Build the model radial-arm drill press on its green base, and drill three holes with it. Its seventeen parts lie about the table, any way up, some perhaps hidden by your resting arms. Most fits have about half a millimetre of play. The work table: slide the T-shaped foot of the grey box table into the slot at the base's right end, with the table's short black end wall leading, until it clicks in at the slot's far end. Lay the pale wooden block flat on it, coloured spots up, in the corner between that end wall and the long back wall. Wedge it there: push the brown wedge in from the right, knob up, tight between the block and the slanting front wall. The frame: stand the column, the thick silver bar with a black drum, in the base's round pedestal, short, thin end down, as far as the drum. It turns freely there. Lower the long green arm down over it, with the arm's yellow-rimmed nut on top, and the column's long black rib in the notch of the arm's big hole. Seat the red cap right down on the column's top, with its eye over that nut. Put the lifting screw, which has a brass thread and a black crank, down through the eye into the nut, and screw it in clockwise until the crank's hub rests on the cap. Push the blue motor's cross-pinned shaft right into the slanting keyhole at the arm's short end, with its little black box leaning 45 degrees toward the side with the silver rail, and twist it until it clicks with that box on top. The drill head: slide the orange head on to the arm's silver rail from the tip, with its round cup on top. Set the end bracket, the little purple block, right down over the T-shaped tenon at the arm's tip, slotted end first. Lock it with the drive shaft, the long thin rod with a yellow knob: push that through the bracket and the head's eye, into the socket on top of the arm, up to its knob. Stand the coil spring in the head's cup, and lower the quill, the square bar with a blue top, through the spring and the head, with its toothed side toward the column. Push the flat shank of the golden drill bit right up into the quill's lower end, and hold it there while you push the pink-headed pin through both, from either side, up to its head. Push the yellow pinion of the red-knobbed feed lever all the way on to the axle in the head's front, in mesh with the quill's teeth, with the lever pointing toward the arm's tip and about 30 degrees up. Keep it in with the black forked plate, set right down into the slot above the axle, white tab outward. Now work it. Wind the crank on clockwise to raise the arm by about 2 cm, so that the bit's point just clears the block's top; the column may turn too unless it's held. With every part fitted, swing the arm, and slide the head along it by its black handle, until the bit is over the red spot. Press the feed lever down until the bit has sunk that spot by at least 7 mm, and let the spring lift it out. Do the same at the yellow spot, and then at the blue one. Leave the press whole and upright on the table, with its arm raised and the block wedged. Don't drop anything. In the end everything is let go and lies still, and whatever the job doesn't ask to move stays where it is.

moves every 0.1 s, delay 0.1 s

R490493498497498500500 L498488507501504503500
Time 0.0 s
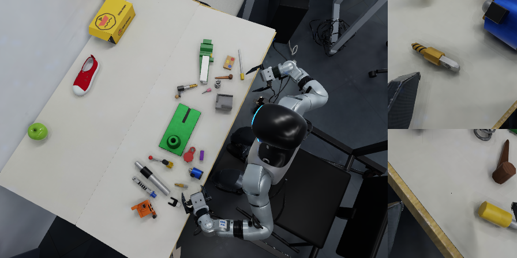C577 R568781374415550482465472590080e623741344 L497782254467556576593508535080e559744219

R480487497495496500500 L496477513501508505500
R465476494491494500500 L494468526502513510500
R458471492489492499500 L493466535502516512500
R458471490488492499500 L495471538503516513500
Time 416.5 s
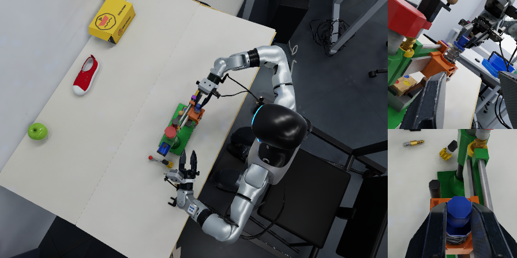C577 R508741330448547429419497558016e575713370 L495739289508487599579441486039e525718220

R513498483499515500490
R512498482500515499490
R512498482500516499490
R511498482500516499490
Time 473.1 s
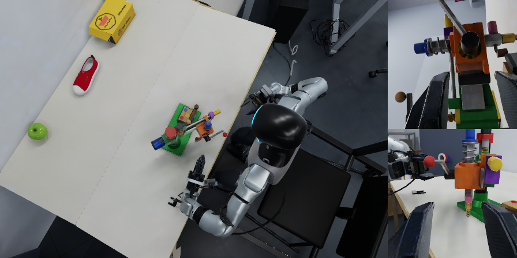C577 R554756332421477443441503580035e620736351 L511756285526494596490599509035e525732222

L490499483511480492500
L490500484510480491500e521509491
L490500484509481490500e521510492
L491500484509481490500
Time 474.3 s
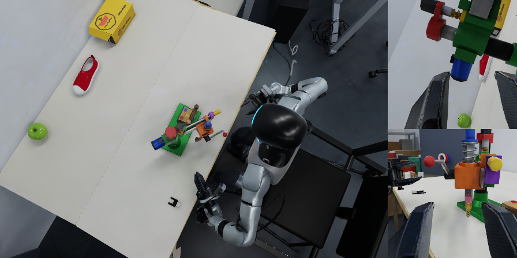C577 R554756332421477443441503580035e620736351 L503759268455479587519593532035e543733215

L495507484504484483500e518498496
L495506483505484482500
L495507484504485482500
L495508484504485481500
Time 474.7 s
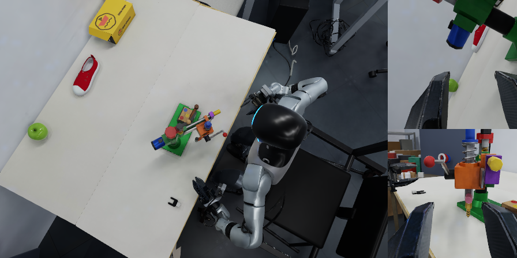C577 R554756332421477443441503580035e620736351 L501761262436486576530586541035e547731214

L496509483504486481500
L497509483504486481500
L497511483505486480500
L498511483505487480500
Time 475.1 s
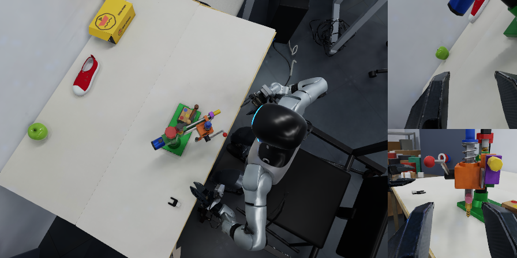C577 R554756332421477443441503580035e620736351 L498764257423498564540576551035e549728213

L498512483505487479500
L500512483506487479500
L500513483507487479500
L500514482507488479500
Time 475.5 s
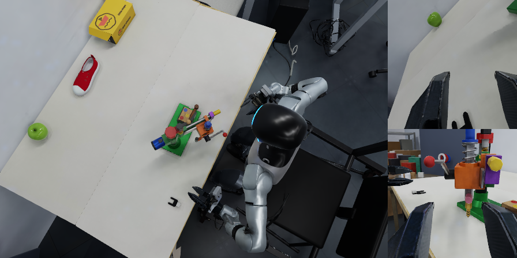C577 R554756332421477443441503580035e620736351 L496767251416512553548563561035e548723212

L500514482508489479500
L500514481508488479500
L501514481509488479500
L501515480509488479500
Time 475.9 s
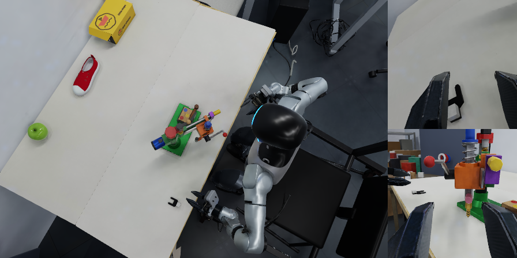C577 R554756332421477443441503580035e620736351 L495771246415527545552545572035e545720212

L501515480511488479500
L501516479511488480500
L501517478511489481500
L502516479509490484500
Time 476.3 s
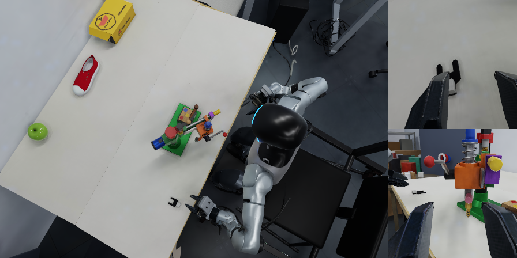C577 R554756332421477443441503580035e620736351 L493775241417540540551523583035e542718213

L502513482507492487500
L503512485506494490500
L503511487505495492500
L504511487504495492500
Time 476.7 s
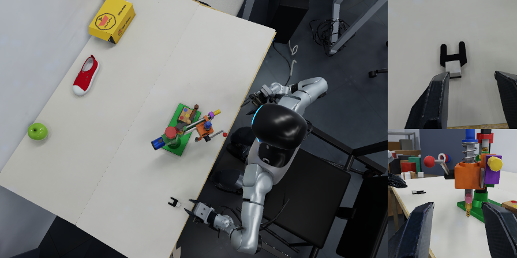C577 R554756332421477443441503580035e620736351 L492778237419545538547509588035e541717213

L505511487503495492500
L505511488503496492500
L505511489503496493500
L505509491501497495500
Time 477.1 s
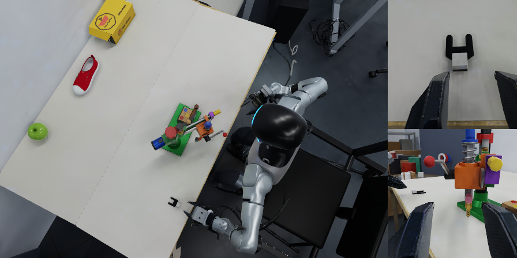C577 R554756332421477443441503580035e620736351 L491780235421548538544501590035e541718213

L506507492500498496500
L507506494499499497500
L507506494498499497500
L507505495498499498500
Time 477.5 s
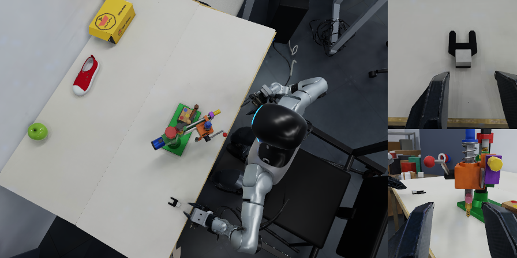C577 R554756332421477443441503580035e620736351 L491781234421548538543499591035e541718213

L507505495
L505504496
L503503497
L502501499
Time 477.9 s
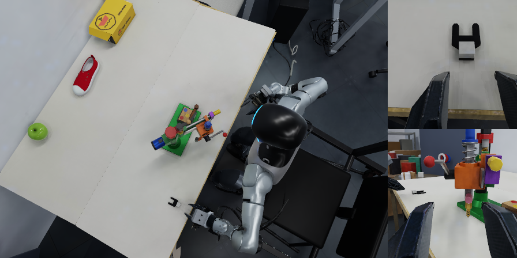C577 R554756332421477443441503580035e620736351 L493782232421550536541500591035e542718213

hold
hold
hold
hold
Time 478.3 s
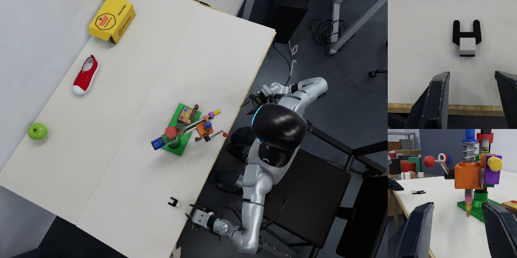C577 R554756332421477443441503580035e620736351 L493782232421551536541500591035e542718213

L497501501
L494503502
L493504503500501499500
L494505502
L494505502
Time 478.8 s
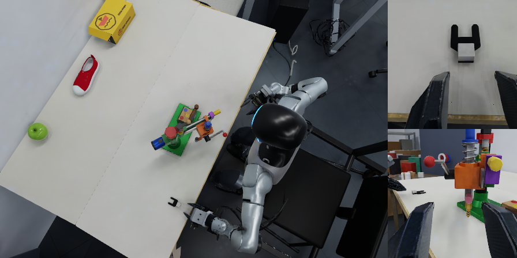C577 R554756332421477443441503580035e620736351 L491783234422551537543500590035e541719213

L493504502500501500500
L493505502
L493505502
L493505502
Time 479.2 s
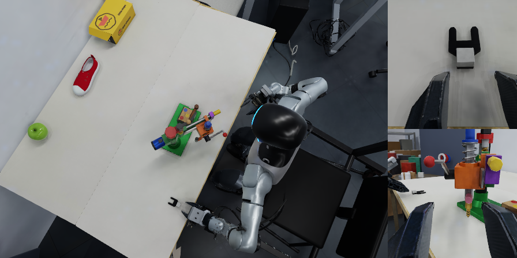C577 R554756332421477443441503580035e620736351 L488784235422550538544500590035e541721213

L494505501500501499500
L494505501
L493504501
L493504502
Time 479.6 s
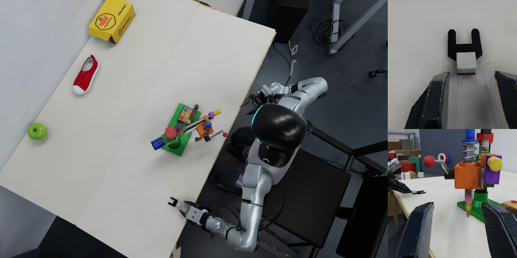C577 R554756332421477443441503580035e620736351 L486786236423551539545500589035e540723213

L494504502
L494504502
L493504503
L493504503
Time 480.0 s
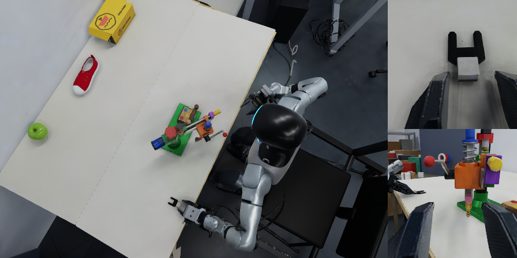C577 R554756332421477443441503580035e620736351 L484787237423551539545499589035e540725214

L494504503
L496502501
L497501501
L498499500
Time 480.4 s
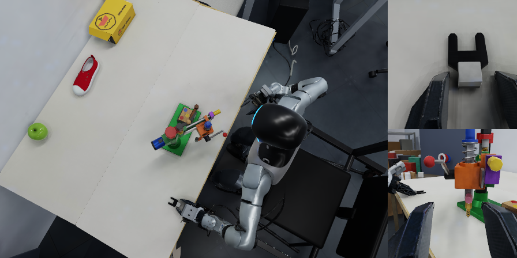C577 R554756332421477443441503580035e620736351 L483788237423551538544499590035e540726214

L498499500
L498499501
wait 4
L499499500500500501465
L500499500500500501465
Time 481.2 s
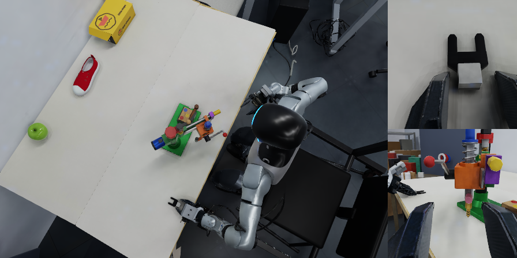C577 R554756332421477443441503580035e620736351 L483788238423551539545499589022e540726214

L500499500500499501479
L500499500500499500485
L500499500500499500485
L500500500500500500485
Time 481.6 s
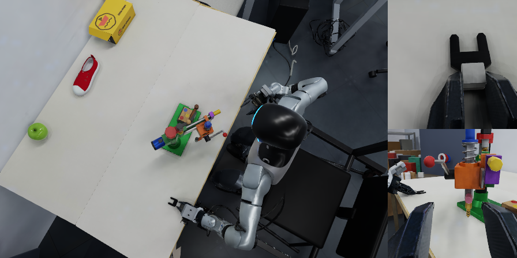C577 R554756332421477443441503580035e620736351 L483788237423551538544499590016e540726214

hold
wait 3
L498487504501502501490
L497474507502503501490
L491461523506509504490
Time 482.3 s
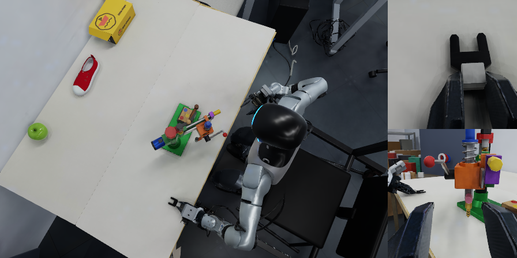C577 R554756332421477443441503580035e620736351 L483785237424552539546501589016e538723214

L484455537511513507490
L483457545513517508490
L486461546512519508490
L490466545511519508490
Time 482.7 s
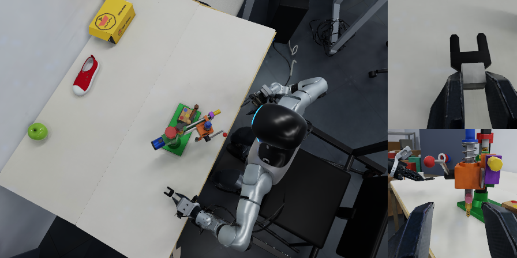C577 R554756332421477443441503580035e620736351 L477770253431538561565495576016e533716216

L493467545511519508490
L498469543510520508490
L502469541509521508490
L506469539508521509490
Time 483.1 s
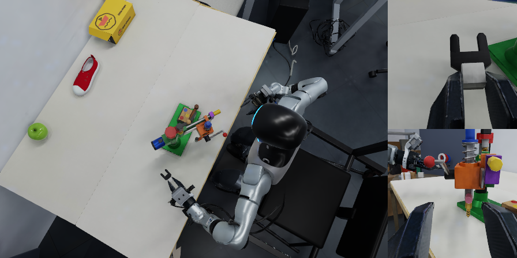C577 R554756332421477443441503580035e620736351 L476759266442524578579493561016e531716217

L508470537507520509490
L511470535506520510490
L513470534506520510490
L516471531506521511490
